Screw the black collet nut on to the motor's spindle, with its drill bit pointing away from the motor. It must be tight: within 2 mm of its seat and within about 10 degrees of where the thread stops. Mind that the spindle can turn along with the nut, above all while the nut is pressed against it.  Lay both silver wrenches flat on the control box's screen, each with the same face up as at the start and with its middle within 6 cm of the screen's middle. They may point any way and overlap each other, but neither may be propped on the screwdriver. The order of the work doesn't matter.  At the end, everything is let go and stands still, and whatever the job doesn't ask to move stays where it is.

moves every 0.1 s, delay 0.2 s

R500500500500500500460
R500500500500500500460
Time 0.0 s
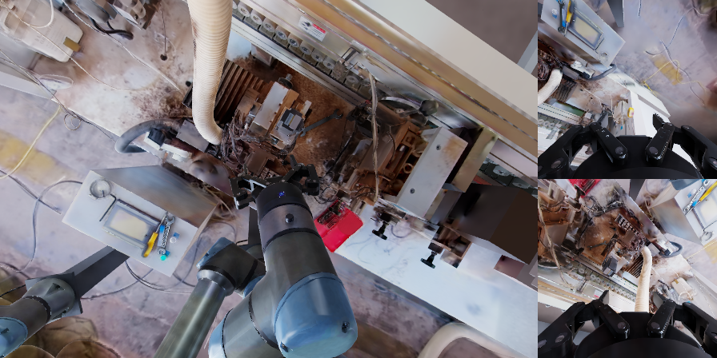C595 R508623250491587548401499484088 L290627219492588546401498487088

R500500500500500500460
R500500500500500500466
R500500500500500500481
R500500500500500500491
hold
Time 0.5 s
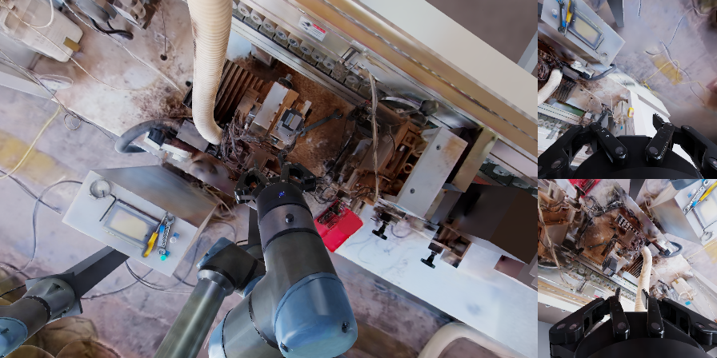C595 R508623250491587548401499484040 L290627219492588546401498487088

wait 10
R503502502
R512509509498503500500
R525519519496506501500
R539531528493510502500
R549543534492513502500
R558556538490515502500
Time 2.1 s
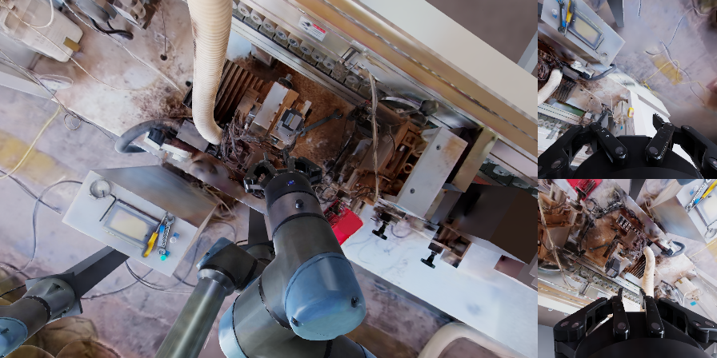C595 R516629256494589545400498490036 L290627219492588546401498487088

R564568540489517502500
R568580539488519502500
R568592535488521501500
R566601529487522500500
R563609522487522499500
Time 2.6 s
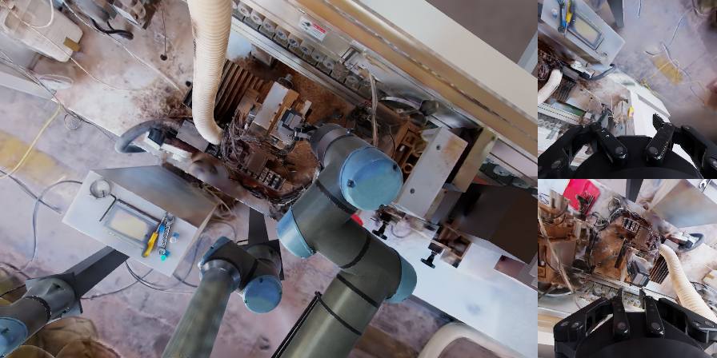C595 R542656272501595532401495516036 L290627219492588546401498487088

R557614514487522498500
R550616504488521498500
R542614496489520497500
R534609488489519497500
R525602482490518496500
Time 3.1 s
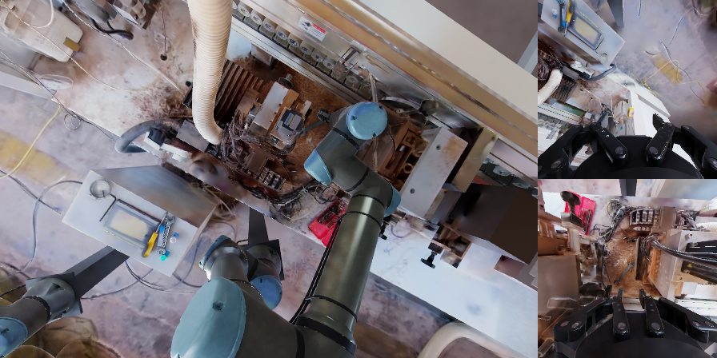C595 R569707279510599511413504548036 L290627219492588546401498487088

R519591478491516496500
R513579477493514496500
R508564479494511497500
R504547482496508498500
R502528488497505499500
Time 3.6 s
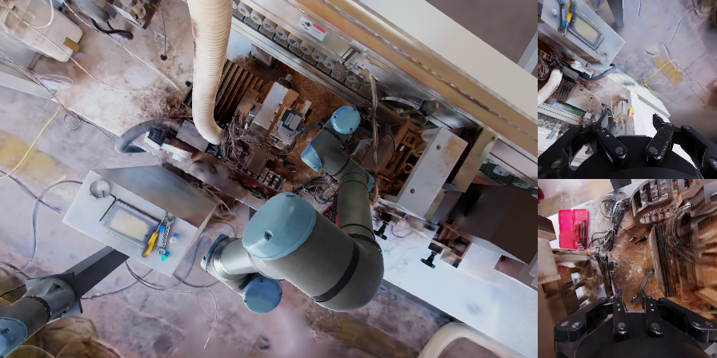C595 R579749271517598493428517568036 L290627219492588546401498487088

R501512494
R501504499
R500501500
hold
hold
